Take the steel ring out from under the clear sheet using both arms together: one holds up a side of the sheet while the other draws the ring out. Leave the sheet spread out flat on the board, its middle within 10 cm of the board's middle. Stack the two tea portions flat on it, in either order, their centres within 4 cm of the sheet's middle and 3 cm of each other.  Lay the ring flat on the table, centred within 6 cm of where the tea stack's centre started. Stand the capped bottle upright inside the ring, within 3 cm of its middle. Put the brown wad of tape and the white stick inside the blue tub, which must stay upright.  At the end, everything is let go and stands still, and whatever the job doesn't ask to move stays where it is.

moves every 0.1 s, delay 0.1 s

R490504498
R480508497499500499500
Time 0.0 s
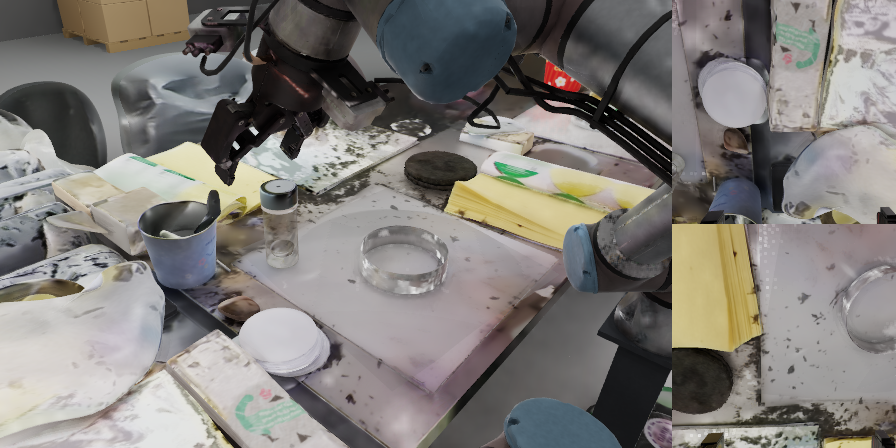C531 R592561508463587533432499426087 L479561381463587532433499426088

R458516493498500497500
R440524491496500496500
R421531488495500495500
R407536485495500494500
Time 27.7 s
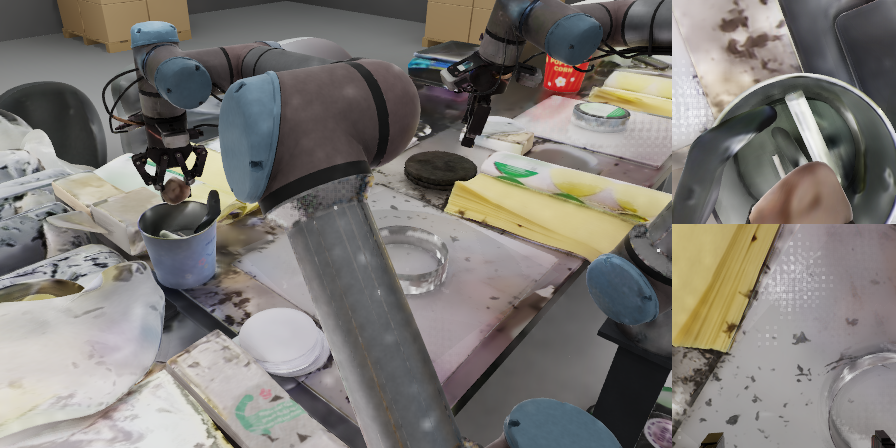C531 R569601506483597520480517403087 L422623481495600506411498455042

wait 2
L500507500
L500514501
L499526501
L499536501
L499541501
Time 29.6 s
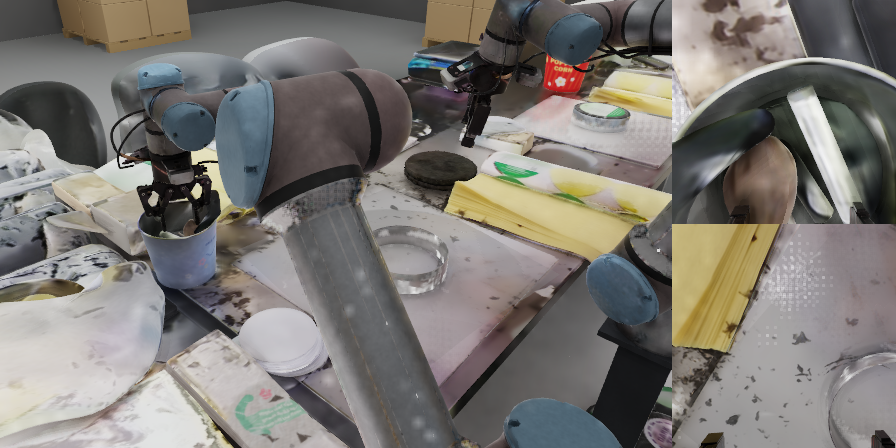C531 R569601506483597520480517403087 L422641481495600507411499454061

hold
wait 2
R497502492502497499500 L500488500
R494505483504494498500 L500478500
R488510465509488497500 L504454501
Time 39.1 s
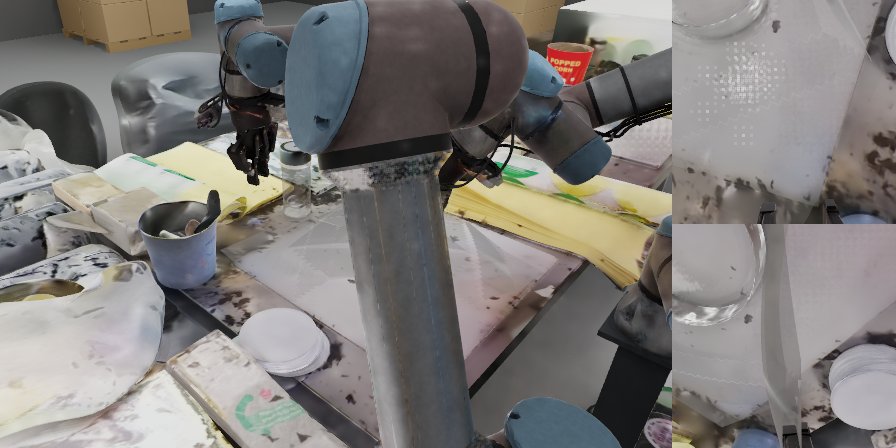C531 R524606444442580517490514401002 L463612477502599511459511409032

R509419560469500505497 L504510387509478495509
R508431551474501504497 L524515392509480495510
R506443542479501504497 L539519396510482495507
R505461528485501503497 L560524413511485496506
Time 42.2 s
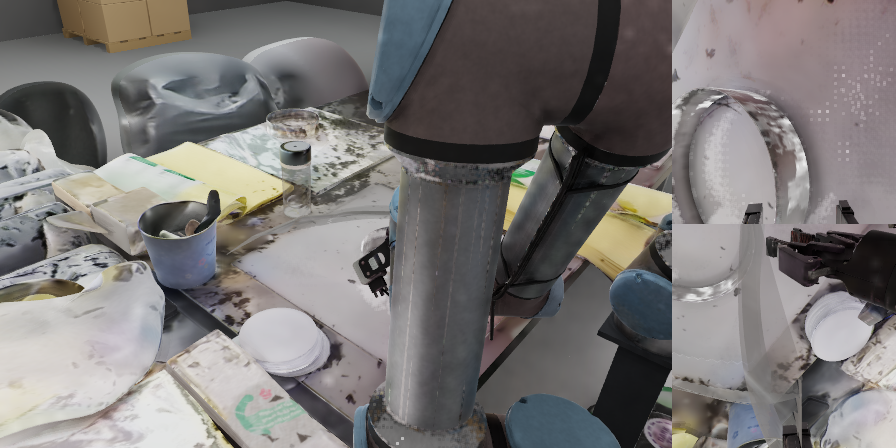C531 R527580464438578489490477403002 L536648450507581558491558419046

L502530528
L502532530
L503533530
L501525512496500501500
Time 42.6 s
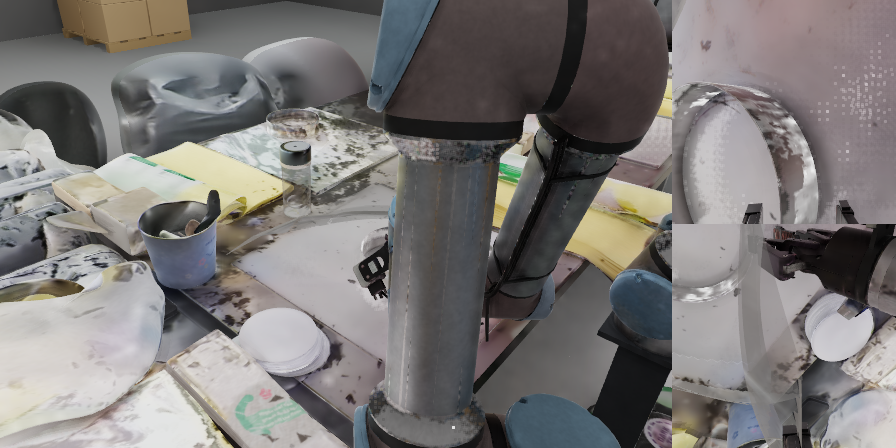C531 R527580464438578489490477403002 L537654456507581558491558419046

L499518494492500501500
L497511469485500502495
L494508450479500503495
L493505437473500503483
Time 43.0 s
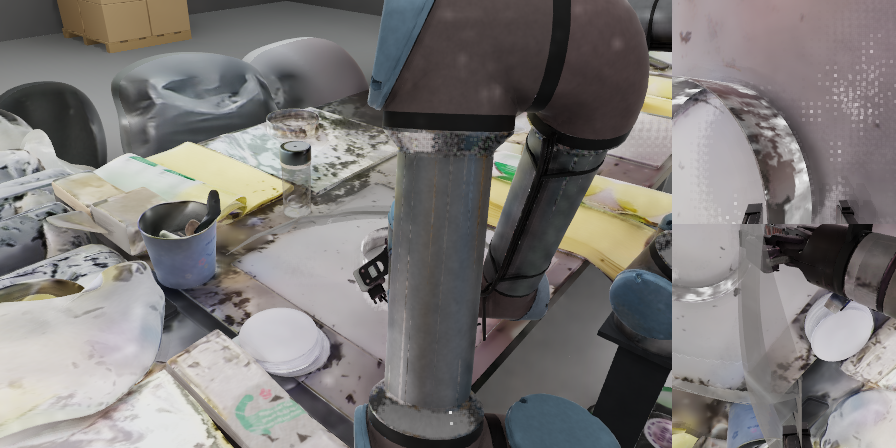C531 R527580464438578488490477403002 L536660456506585553491553416046

L492505428468500504483
L492504424465500504469
L492503422462500504471
L492501427467500504469
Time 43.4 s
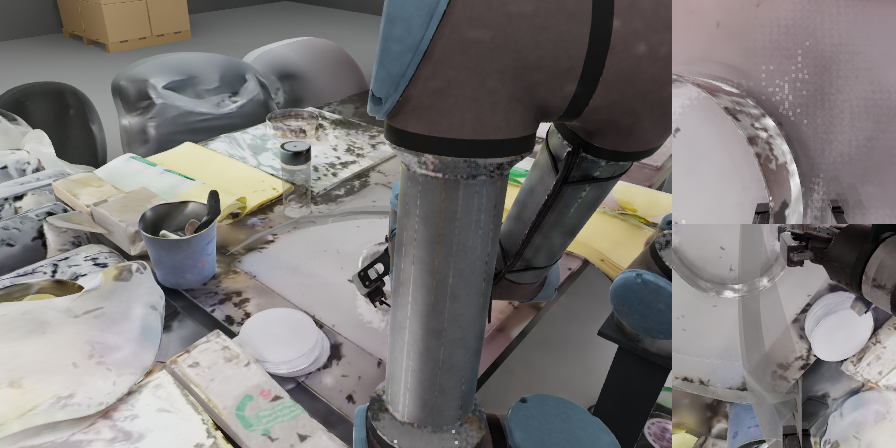C531 R527580464438578489490477403002 L535661440503595530490530405032

L492500432472500503475
L491497435480500502478
L491496438486500502488
L486492436491500501492
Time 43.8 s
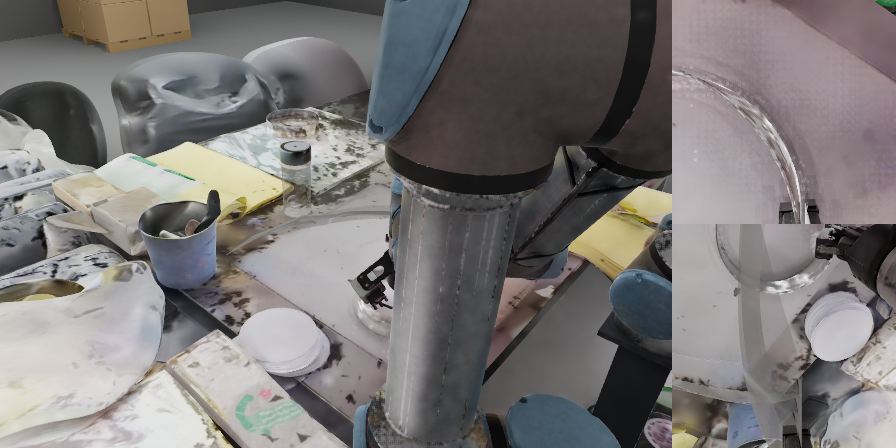C531 R527580464438578489490477403002 L533661422500600504489504401005

L482489433495500501500
L482489438
L483489444
L487492460
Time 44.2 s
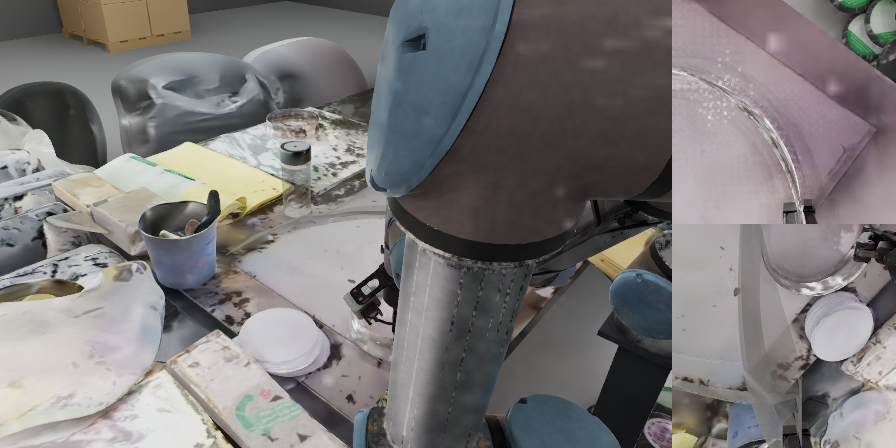C531 R527580464438578489490477403002 L529659406500600500489500401004

L492495474
L495498486
L498499493
L499500497
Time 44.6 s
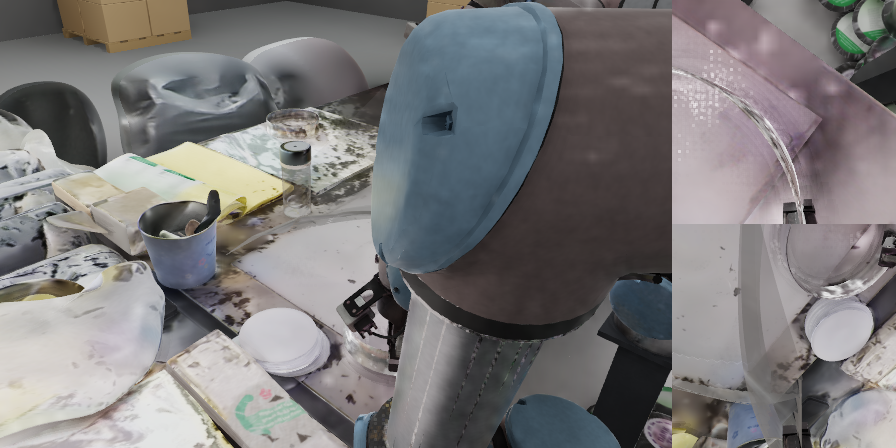C531 R527580464438578489490477403002 L527658401500600500489500401004

L499500498
hold
hold
hold
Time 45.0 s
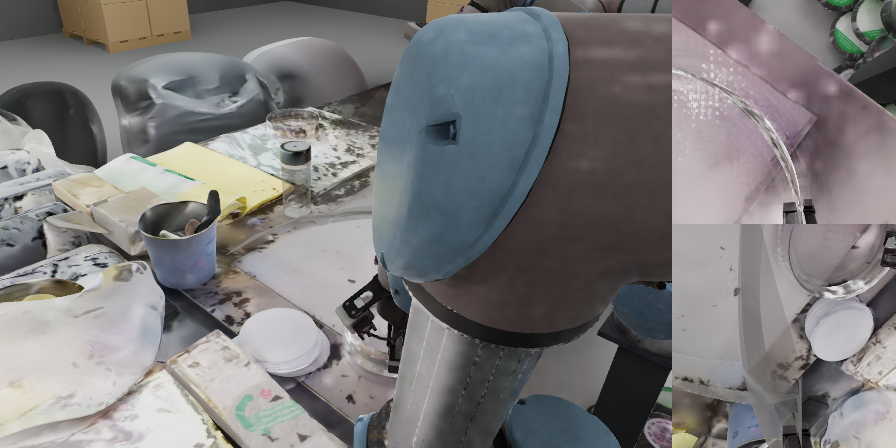C531 R527580464438578489490477403002 L527658400500600500489500401004

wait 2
L493492498
L486484496
R499508493501500500497 L471469493
R499516486502500500497 L457456490
R497534470505500500497 L439449493
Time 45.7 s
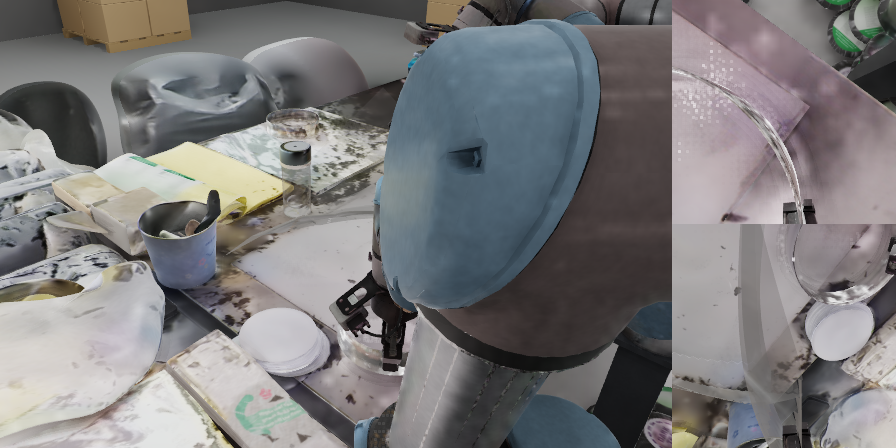C531 R526580463438578489490478403002 L522653399500600500489500401004

R496548456507500499497 L426445496
R495559446510500499497 L413446503
R495565439511500499497 L404449509
R496560443510500499497 L398452516
